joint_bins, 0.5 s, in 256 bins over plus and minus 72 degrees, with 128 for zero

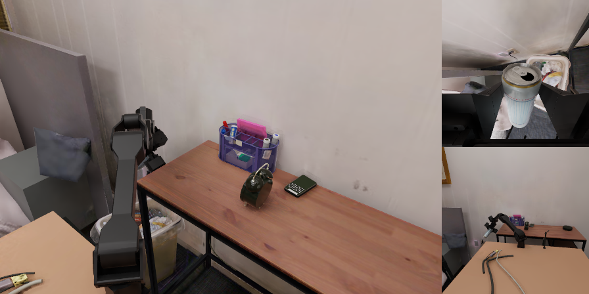R joints 45 162 128 -20 -5 59, 448 473 -45, 36 49 -80, -9 -83 -55, 52. Camera -196 -361 604, 69 51 -51, 60 -80 2

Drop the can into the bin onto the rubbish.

129 143 130 144 131 140 147
